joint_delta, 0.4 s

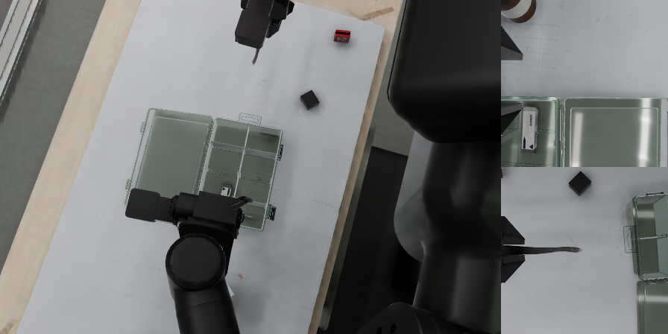R joints -11 -60 49 -121 22 47 62, 293 -266 116, 0 10 -99, 100 1 0, 12. L joints -28 40 -68 -101 120 25 74, 274 112 63, 0 0 -100, 9 -100 0, 45. Camera 176 216 1103, 7 -22 -97, -96 -29 0

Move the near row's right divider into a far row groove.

R500500500500500500500488 L499487492532484504477501
